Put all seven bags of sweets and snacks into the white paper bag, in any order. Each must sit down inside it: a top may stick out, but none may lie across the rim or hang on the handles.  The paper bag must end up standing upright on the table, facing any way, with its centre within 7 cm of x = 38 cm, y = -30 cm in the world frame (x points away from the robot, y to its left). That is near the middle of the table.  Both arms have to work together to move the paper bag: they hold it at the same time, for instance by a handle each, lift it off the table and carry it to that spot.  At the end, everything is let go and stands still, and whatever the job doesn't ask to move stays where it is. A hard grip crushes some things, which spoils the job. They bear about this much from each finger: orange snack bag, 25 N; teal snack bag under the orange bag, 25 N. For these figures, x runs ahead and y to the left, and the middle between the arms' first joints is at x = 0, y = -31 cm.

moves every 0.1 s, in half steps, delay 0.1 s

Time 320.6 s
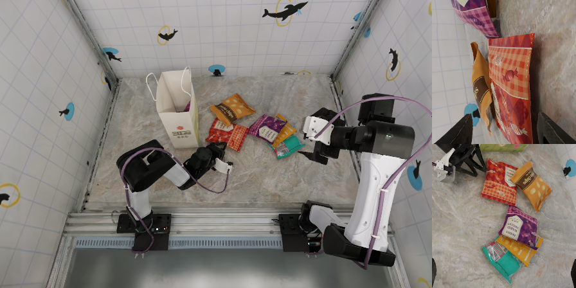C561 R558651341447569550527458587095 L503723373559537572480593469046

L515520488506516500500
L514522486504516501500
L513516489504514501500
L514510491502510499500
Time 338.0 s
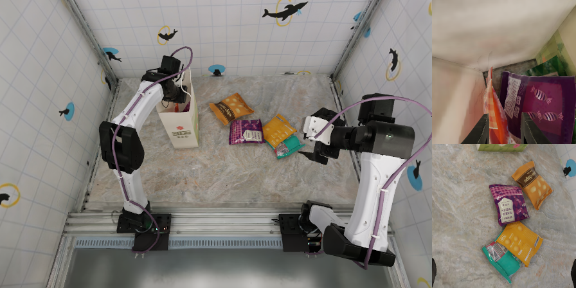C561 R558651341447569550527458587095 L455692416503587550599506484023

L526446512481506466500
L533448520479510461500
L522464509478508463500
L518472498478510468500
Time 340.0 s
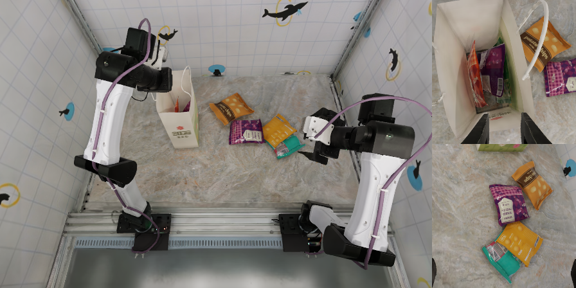C561 R558651341447569550527458587095 L457643386516581556599489488023

L489488506515476507500
L492496507515478507500
L498498501513480508500
L498488501517482505500
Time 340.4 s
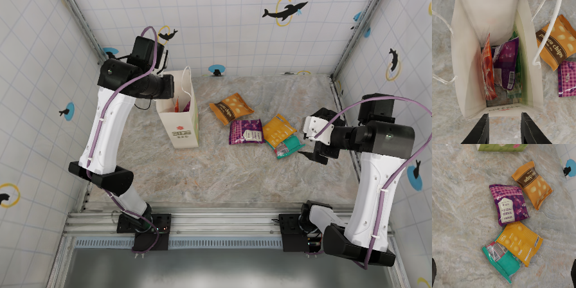C561 R558651341447569550527458587095 L456645382506581558600497494023

L496482506518482502500
L496486506515484501500
L499488504513486502500
L501490504513486502500
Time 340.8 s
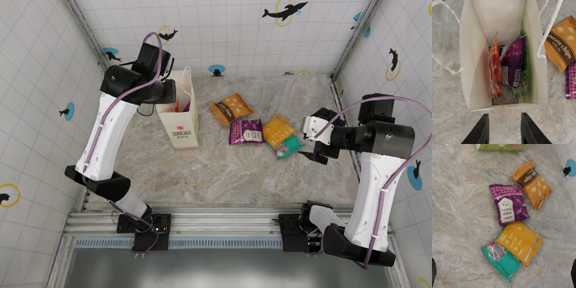C561 R558651341447569550527458587095 L455644379500579562600500499023

L501492508513488500500
L498490513512488498500
L498486518511490496500
L502486518511492494500
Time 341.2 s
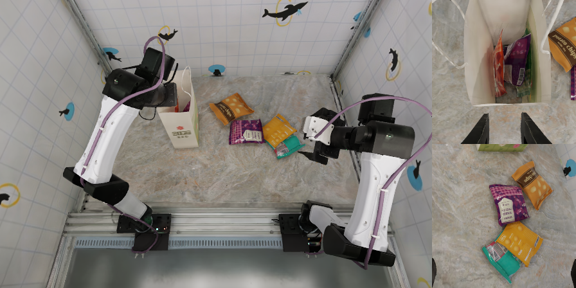C561 R558651341447569550527458587095 L455645378497578563600503502023

L504488518509494495500
L504488518509494495500
L504490516507496495500
L504492511506498498500
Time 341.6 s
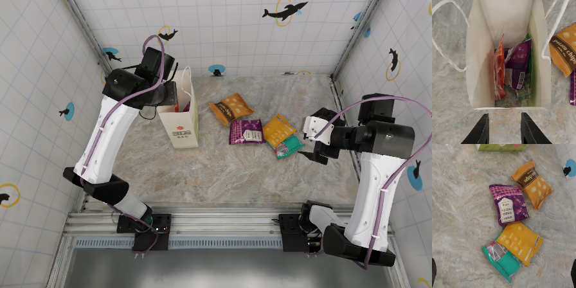C561 R558651341447569550527458587095 L455644379497576564600501504023

L503494508
L502498506
hold
hold
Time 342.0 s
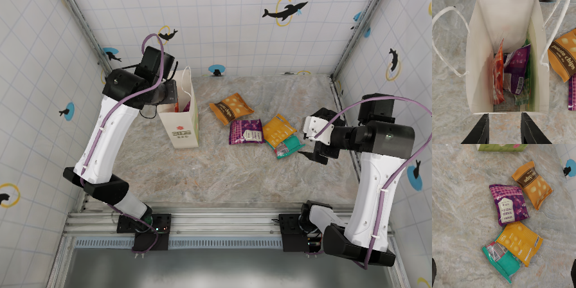C561 R558651341447569550527458587095 L455643380497575566600501504023

hold
L525518504502510510505
L550534508503520520505
L551540507502520523500
L552548509504524528505
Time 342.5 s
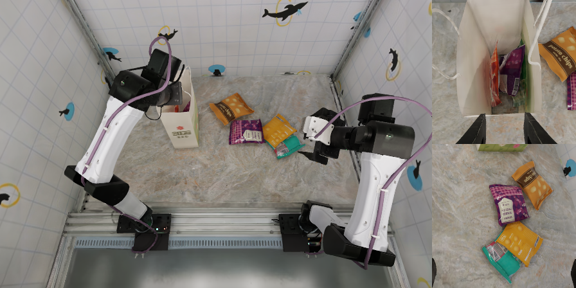C561 R558651341447569550527458587095 L462646380498574567600506497027

L552550515508526533505
L547550513505522530500
L551548511507524531506
L552552515510526533506
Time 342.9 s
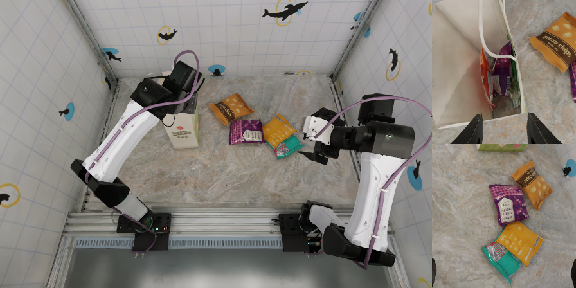C561 R558651341447569550527458587095 L470652381497572570597518486035

L545556513507524531500
L550560514508526533505
L554560515510526535505
L549558512507524531500
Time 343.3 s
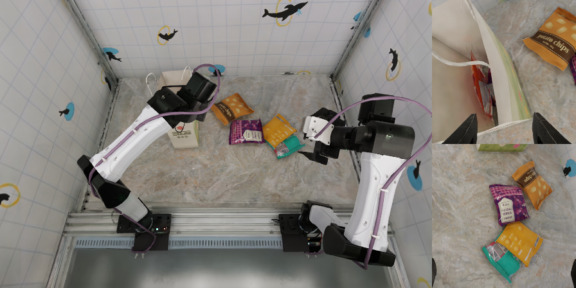C561 R558651341447569550527458587095 L478659381497568573591532475042

L553566511508526533505
L551570511510526535505
L544564510510524533500
L548570508510526533505
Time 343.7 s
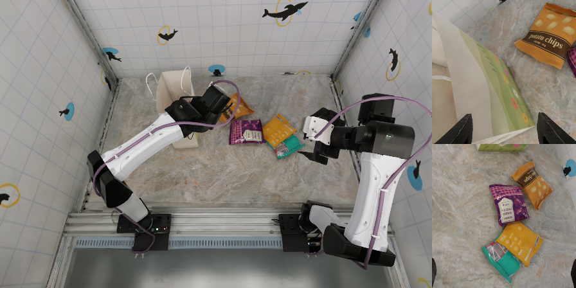C561 R558651341447569550527458587095 L487668381498564577582545465046

L550572510512528534505
L543566508511526530500
L546572505512528532505
L547574506513528531505
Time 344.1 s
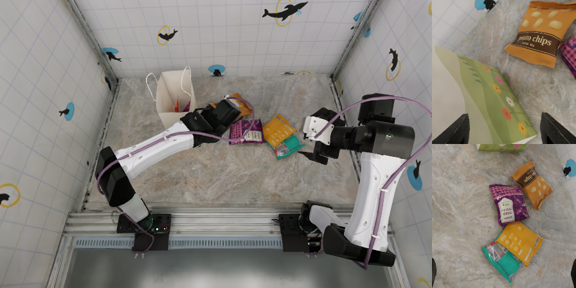C561 R558651341447569550527458587095 L494677381500560580570557457053

L542570504513526529500
L544576503515528529500
L545578501517528530500
L539570501514526527500
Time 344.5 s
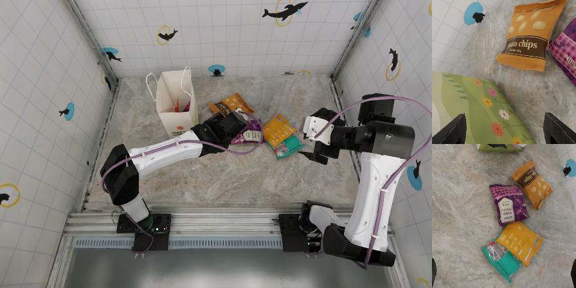C561 R558651341447569550527458587095 L501687381504555584556568453055

L542574500516528528500
L540576500518530527500
L536570500516526526500
L537576497516528526500
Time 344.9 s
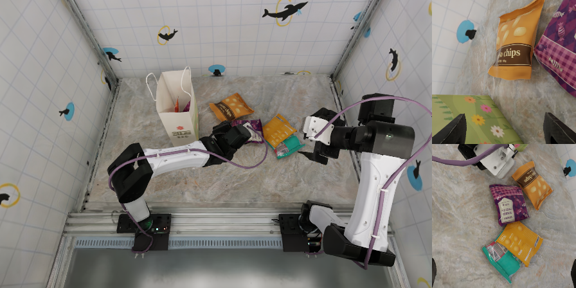C561 R558651341447569550527458587095 L507698380510550586540577451055

L539576497520530525500
L532570495517528524500
L533574492518530526500
L534566494518528521500
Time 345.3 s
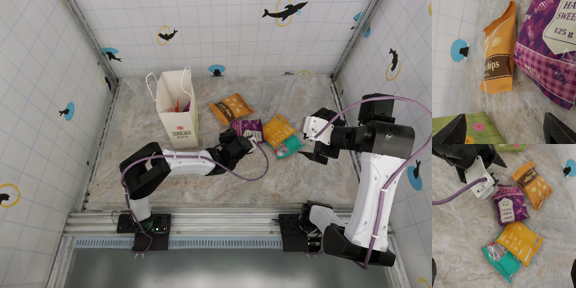C561 R558651341447569550527458587095 L512709379516545588525584452055

L531566493518528519500
L521550493512522517500
L519542493511520513500
L518536491510518511500
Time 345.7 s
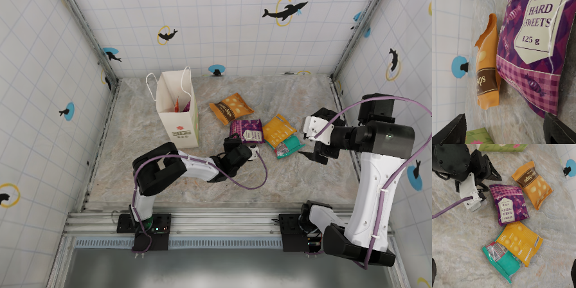C561 R558651341447569550527458587095 L516716378522539589514589457055

L516544490509518512500
L510552488505518513500
L509546488502516512500
L509540488502516510500
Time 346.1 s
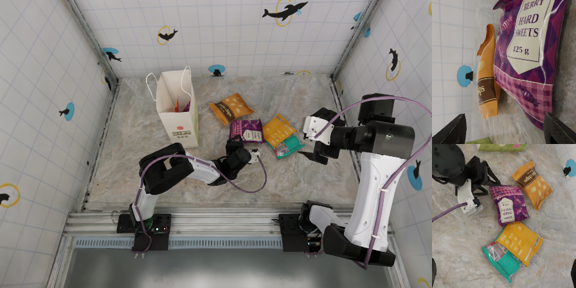C561 R558651341447569550527458587095 L518719378525536590508592461055

L509540488502516510500
L508544487500516511500
L508546487500514513500
L505540485500512511500
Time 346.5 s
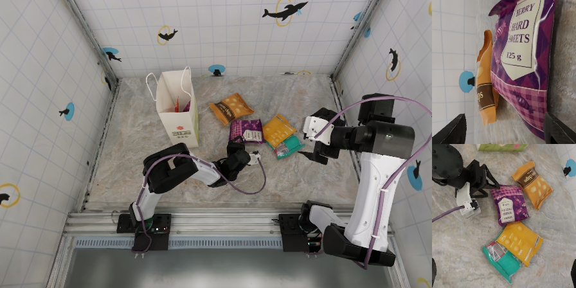C561 R558651341447569550527458587095 L519721378528534590505593463055

L502534487497512510500
L500530489496510508500
L497530491496508506500
L497530491496508506500
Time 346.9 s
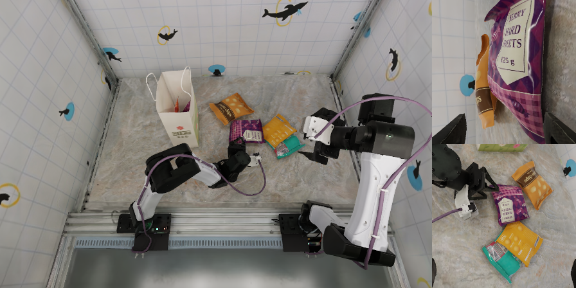C561 R558651341447569550527458587095 L520722378529533590504593464055

L497530491496508506500
L495528491496506508500
L498518494498504505500
L499508498
